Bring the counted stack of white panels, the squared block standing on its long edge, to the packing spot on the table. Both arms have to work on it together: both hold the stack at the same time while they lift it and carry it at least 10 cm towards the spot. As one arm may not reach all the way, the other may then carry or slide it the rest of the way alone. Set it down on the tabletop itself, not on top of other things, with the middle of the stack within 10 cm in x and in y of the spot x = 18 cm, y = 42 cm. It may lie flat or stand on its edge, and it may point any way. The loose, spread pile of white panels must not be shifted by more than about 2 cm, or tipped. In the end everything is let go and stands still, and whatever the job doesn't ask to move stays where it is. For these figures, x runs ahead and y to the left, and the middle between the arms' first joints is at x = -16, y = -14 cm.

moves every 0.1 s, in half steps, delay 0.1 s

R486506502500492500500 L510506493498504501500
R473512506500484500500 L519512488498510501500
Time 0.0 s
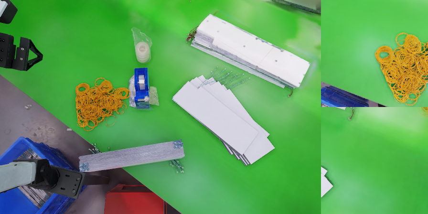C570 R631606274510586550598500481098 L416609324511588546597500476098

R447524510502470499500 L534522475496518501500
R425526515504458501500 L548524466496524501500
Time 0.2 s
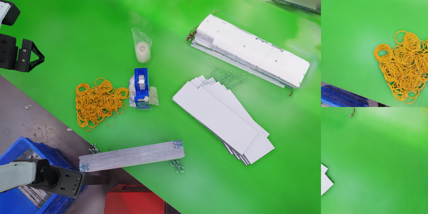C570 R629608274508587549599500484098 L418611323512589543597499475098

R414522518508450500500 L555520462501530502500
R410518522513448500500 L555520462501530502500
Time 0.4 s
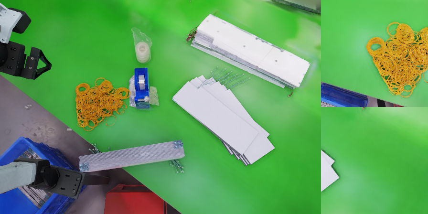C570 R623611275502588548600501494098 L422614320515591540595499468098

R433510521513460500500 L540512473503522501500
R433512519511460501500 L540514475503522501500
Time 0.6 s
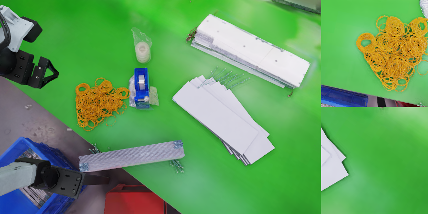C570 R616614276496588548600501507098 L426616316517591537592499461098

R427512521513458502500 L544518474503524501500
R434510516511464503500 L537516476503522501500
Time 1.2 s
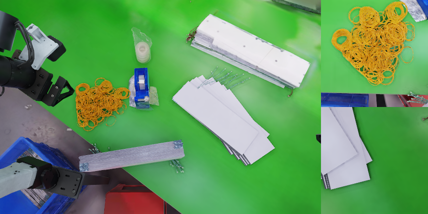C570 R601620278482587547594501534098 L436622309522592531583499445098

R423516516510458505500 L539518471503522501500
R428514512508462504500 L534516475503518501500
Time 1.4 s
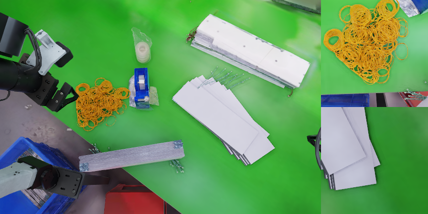C570 R596621279478586546591501542098 L439623307523593529580499440098

R424518513508460506500 L535516470503518501500
R421522514508458506500 L539516471503518501500
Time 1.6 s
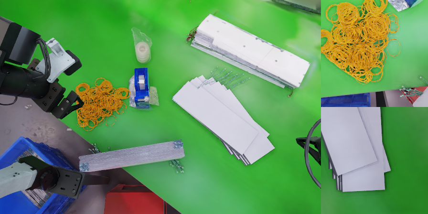C570 R591623279473586544586501551098 L442625304524593526576499435098

R428522512506462505500 L536516474500516500500
R422522512506460505500 L535518472500518500500
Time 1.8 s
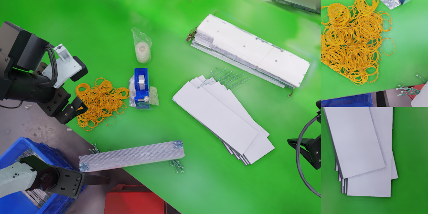C570 R585625279469585542581501559098 L445627301525594524571499430098

R418522511506458506500 L537520470500518500500
R425520509506462506500 L535518470501516502500
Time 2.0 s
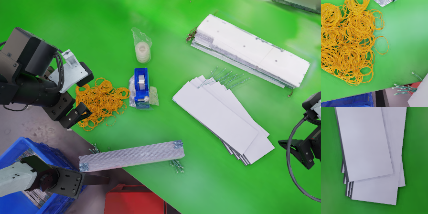C570 R580627280465585539575501566098 L448629299525594522568499426098

R423522507504460507500 L537516470501518502500
R418524507506458506500 L539518469502518499500
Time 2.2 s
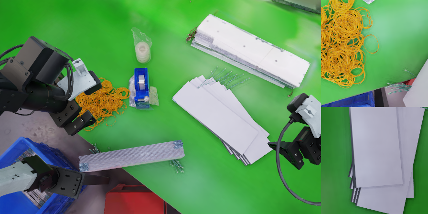C570 R575629280461585535568501573098 L451631296526595519562499422098

R424520505504462507500 L532518473502516499500
R419524502504458507500 L533522471501516502500
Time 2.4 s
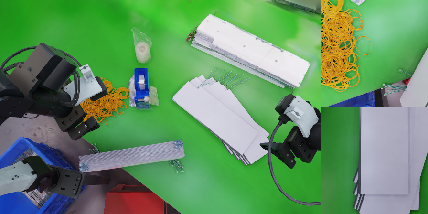C570 R569631280458585532561501579098 L454633293526595517557499418098

R416524501504456507500 L537518470501516502500
R425518500504460507500 L535516472501516502500
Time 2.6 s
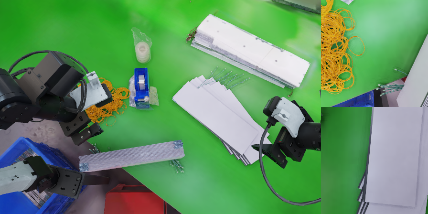C570 R564633280455585528554501584098 L457634290526595515553499415098

R420520498504458507500 L535522470501516502500
R414516500505456509500 L537528470499518503500
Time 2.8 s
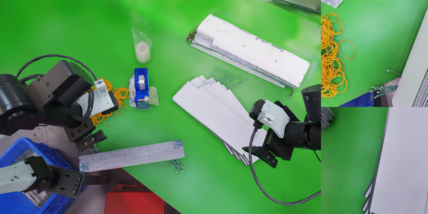C570 R559636280452585523545502589098 L460636287527595513548499412098

R420510500505460509500 L533526471499516503500
R416508501505458511500 L535526470499516504500
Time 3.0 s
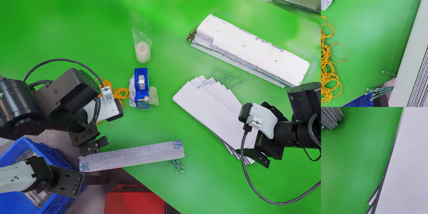C570 R553639279451585517536502593098 L462638284527596511542499409098

R412506500508456512500 L538526467499518504500
R420500500508462512500 L533522471501516502500
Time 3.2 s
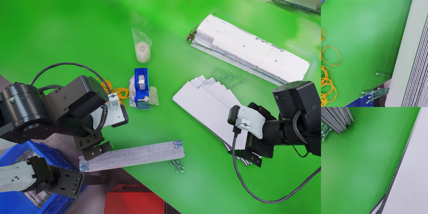C570 R548642279449585512528503596098 L465639281526596509538499407098

R417506496505460511500 L533524471501516504500
R423504495505462511500 L531524472501514502500
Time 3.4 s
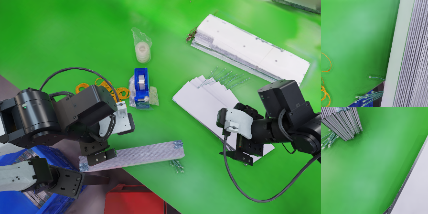C570 R543643279447585508519502598098 L467641278525596507532499405098

R423504495504462511500 L531524472501514504500
R441500493503470510500 L522520483501508502500
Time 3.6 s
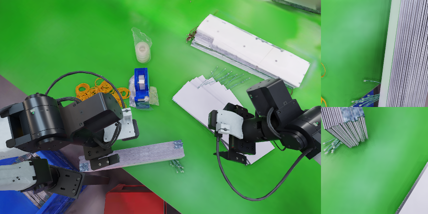C570 R538645279446584504510502599098 L470643276525597506527499404098

R450498493503474510500 L517514486501508502500
R456496493503476510500 L515512489501506502500
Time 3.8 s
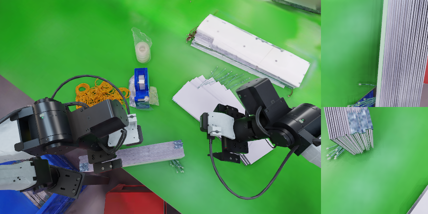C570 R534646279446584501504501600098 L472644274524597505524499403098

R454498493501476510500 L515514487501508502500
R458500492499480509500 L513514488501508502500
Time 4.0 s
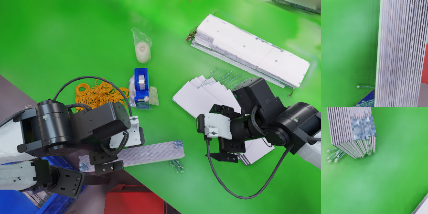C570 R532647278445584499499500600098 L473645273524597505522499402098

R462498493499482509500 L512512490501506502500
R465496490498484507500 L510510491501506502500
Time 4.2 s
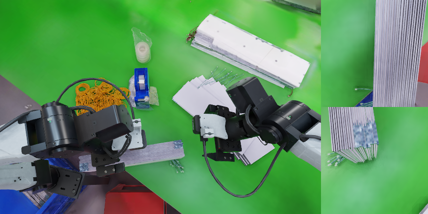C570 R530648279445583497495501600098 L474646272524597504520499402098

R467494489500484506500 L510510491501506504500
R467496489498484507500 L510510491501506502500
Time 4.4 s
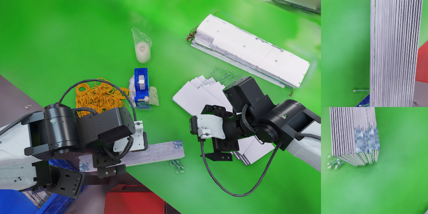C570 R528648279444583496493500600098 L474646271524597504519499402098

R471498488498484507500 L508510491
R478498490495488506500 L505506496
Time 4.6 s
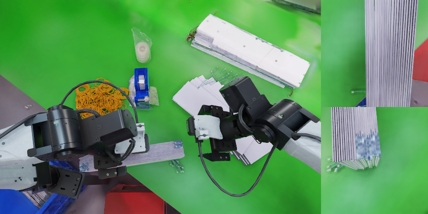C570 R526648278444583495490499600098 L475647270523597503517499402098

R484496488495490506500 L503506497
R486494490495492506500 L501504497
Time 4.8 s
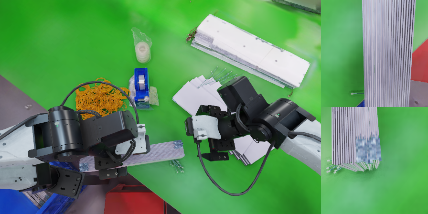C570 R526649279444583494488499599098 L475647270524597503517499401098

R486492490495494506500 L501506497
R488494489495494506500 L499506498
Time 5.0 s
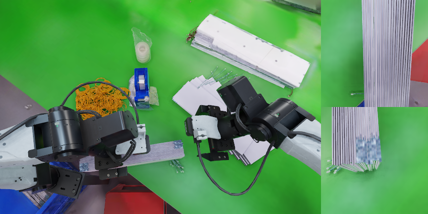C570 R525649278444583494488499599098 L475647270524597503517499401098

R489494491497496503500 L500506500
R493498492 L500504500
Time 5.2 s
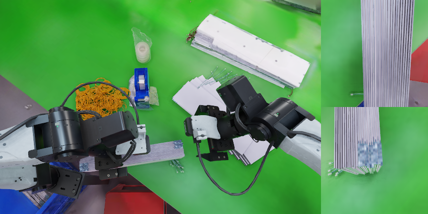C570 R525648278443582493487499599098 L475647270524597503516499401098

R496500495
hold
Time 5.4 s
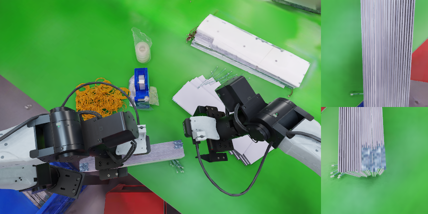C570 R524648277443581492486500599098 L475648270523597503516499401098

hold
hold
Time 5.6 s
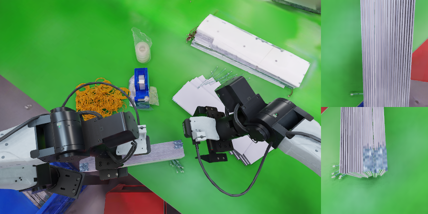C570 R524648277442581491486500599098 L476648270523597503516499401098

R482522489499500509500 L503520491
R462542478497498518500 L507542483
R459546477495498518500 L507542481
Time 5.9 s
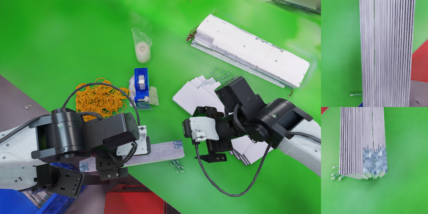C570 R523649276441580491485500599098 L476649269523597503516500401098

R450544482497500524500 L512542490
R444534496500504527500 L518538498501496496500
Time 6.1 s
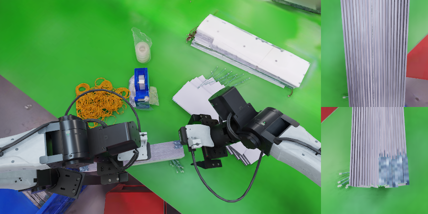C570 R520654273439578487483502598098 L475654267521598502515499401098

R445538498500504527500 L516540499
R458526500500504519500 L513528500
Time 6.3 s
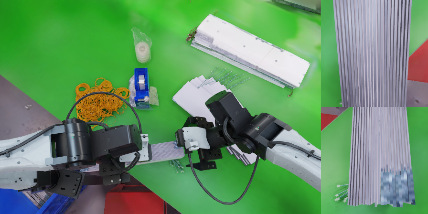C570 R517657272435575487483502598098 L476657267521598503516499401098

R462520506502504518481 L513520502501498496481
R466516506502506518481 L512516505503498495481
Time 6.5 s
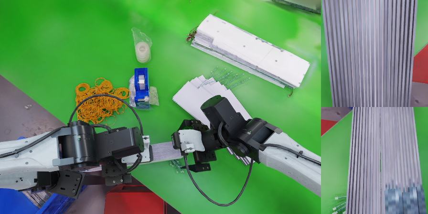C570 R514660271432572487483502598094 L476660267521598503516499401094

R470522503498504515489 L509518503501498496489
R475524499498504513500 L507518502
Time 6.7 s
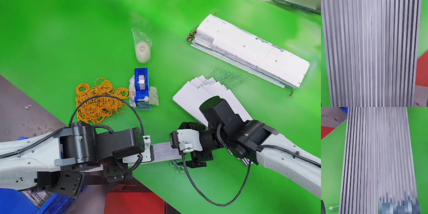C570 R511661272429569488483500599080 L477661267522598503516499401080

R477518501499504511500 L507514502
R481516500499504511500 L507512502
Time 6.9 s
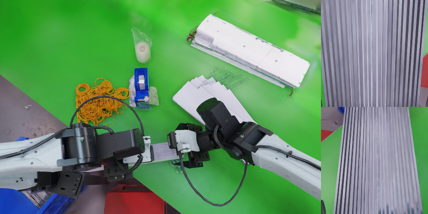C570 R510662271428568487483501599080 L477663267522597503516500401079

R482514502499504511500 L506512500
R484518501499504509500 L504512501
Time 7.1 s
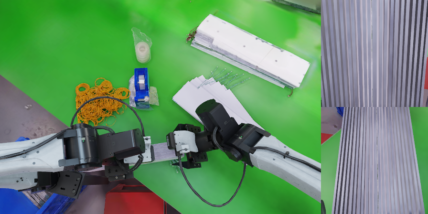C570 R508663271426566487483500599080 L477664267522597503516500401079

R487518498498504507500 L504512501
R491512499497502505500 L504508501
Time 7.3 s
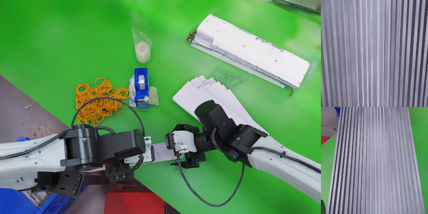C570 R507664271425565488484500599080 L477665267523597503516500401079

R496508499 L504504501
R498506501
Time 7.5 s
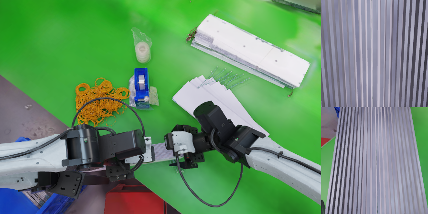C570 R506665271424564487483500599080 L478666267523597503516500401079

R498506501
R499506503
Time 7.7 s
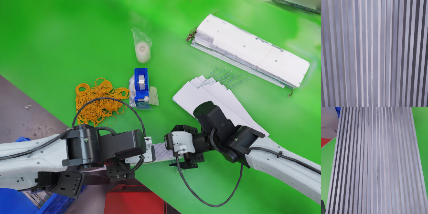C570 R506665271424564487483500599080 L478666267523597503516500401079

R500506500
R502506499
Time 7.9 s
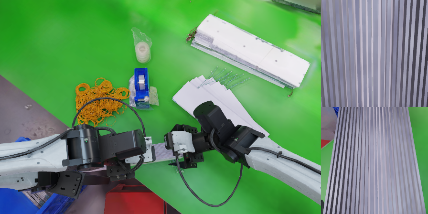C570 R506665271423563487484500599080 L478666267523597503517500401079

R502504499
hold
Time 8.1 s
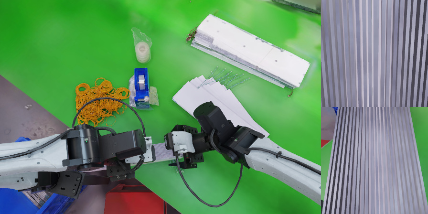C570 R506665271423563487484501599080 L478666267523597503517499401079

hold
hold
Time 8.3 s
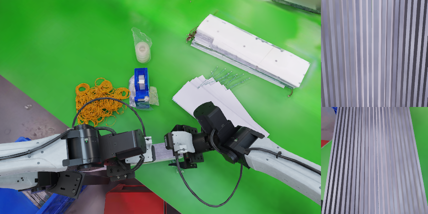C570 R506665271423563488484501599080 L478666267523597503517499401079

R502502499500500500460 L500500500500500500460
R502502499500500500460 L500500500500500500460
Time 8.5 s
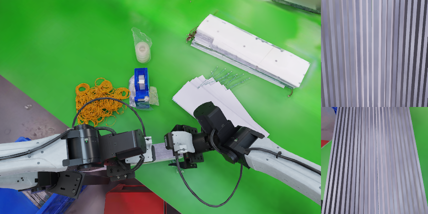C570 R506665271423563488484501599071 L478666267523597503517499401070

R502500499500500500460 L500500500500500500460
R500500500502500499460 L498500501501500502460
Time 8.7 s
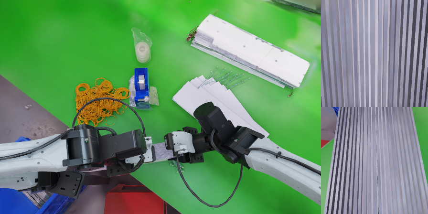C570 R506666271423563487484501599047 L478666267523597503517499401047

R500500500502500499460 L498500501501500502460
R500500500500500500460 L498500501501500502460
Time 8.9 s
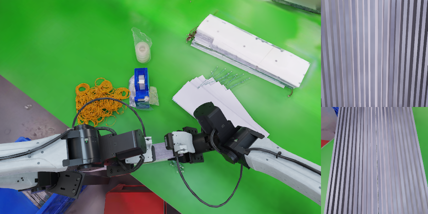C570 R506666271423563487484501599047 L478666267523597503517499401047

R501482502 L498478501
R501466502 L498456501
R501438502 L499414503
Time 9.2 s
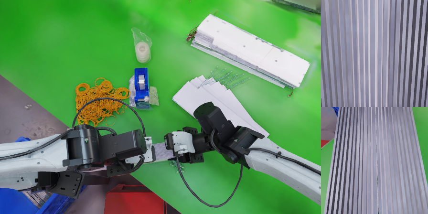C570 R506665271423563487484501599047 L478666267523597503517499401047

R499414503 L499374504
R493384517501504497490 L489348520503502497490
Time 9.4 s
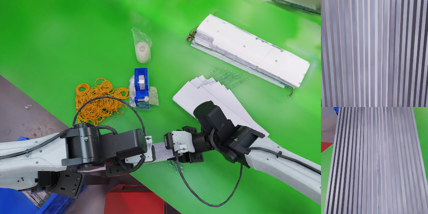C570 R505663271422561486483501599047 L477662267520598502517499402047

R489368531503508495490 L486340536503506491490
R478396549502514493490 L475370554503510489490
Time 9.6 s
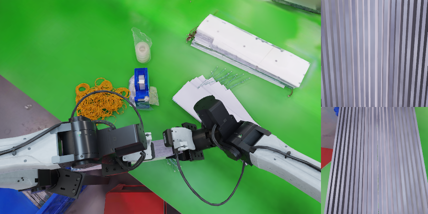C570 R504654272422560486482501598047 L476653268517599502518499402047

R470426559500516494490 L468402565504512486490
R459458563498514494490 L459432569502512487490
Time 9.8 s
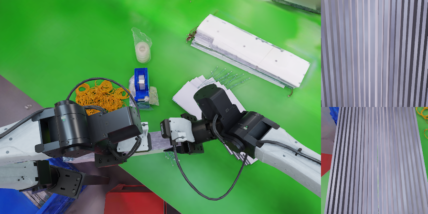C570 R502646276422561488485500599047 L474644273517599503515500401047

R469476547499510496490 L469450549500508487490
R467480550501512496490 L469454549502510487490
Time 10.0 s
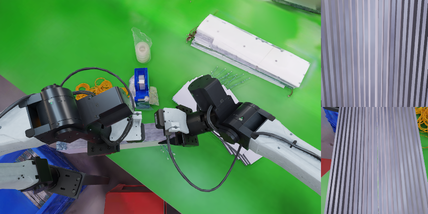C570 R498644281422561490487501599047 L470642278517599502513499401047

R465482551500512494490 L468456552502510487490
R454482562503514495490 L456454566502512487490
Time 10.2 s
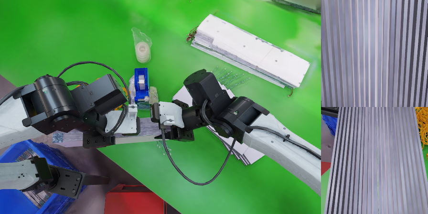C570 R496643285422561490489502599047 L467642282517598500511498401047

R465484551503512497490 L467456550505510488490
R469488547503512495490 L471458547504510486490
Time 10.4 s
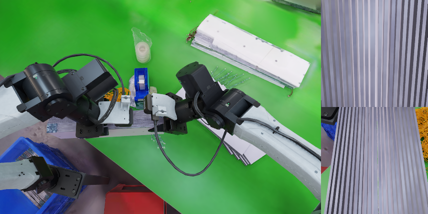C570 R491643289421561492491501600047 L463641288517599500509498400047

R465490551502512493490 L468462552502510485490
R455490564503514495490 L457462564502512487490
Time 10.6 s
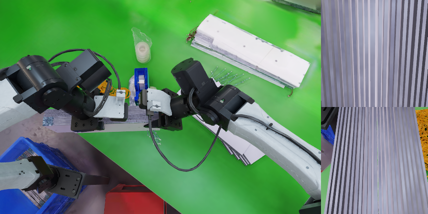C570 R488642292421561494493502600047 L460641291517599499507498400047

R469492549503512495490 L471462547502510487490
R489492526503510495515 L492462521502508487490
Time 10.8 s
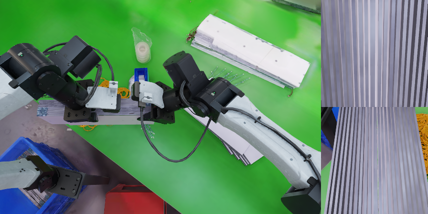C570 R484642298421561495495502600047 L455641297517599499505498400047

R505492509502506493515 L509462501502504485490
R508492504502504493514 L511462496503502484490
